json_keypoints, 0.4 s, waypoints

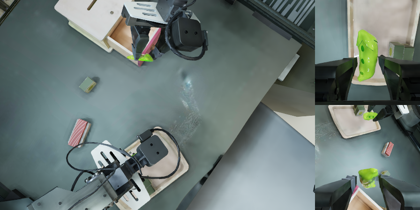R -13 -91 177, -8 69 -72, 64 59 49, 34. L -121 142 82, -6 -7 -100, -96 27 4, 32. Camera -127 17 727, 6 -6 -100, -81 -59 -1
{"right": {"points": [-3.2, -173.3, 264.2, -29.9, -107.0, 164.1, 4.8, -75.1, 190.5]}, "left": {"points": [-114.4, 150.7, 201.2, -146.3, 149.0, 82.7, -96.5, 135.1, 80.8]}}

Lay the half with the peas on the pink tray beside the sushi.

{"right": {"points": [13.2, -168.6, 284.0, 1.1, -118.5, 174.1, 17.2, -90.7, 191.0]}, "left": {"points": [-126.7, 148.7, 179.4, -144.9, 152.6, 59.4, -110.1, 141.7, 59.3]}}
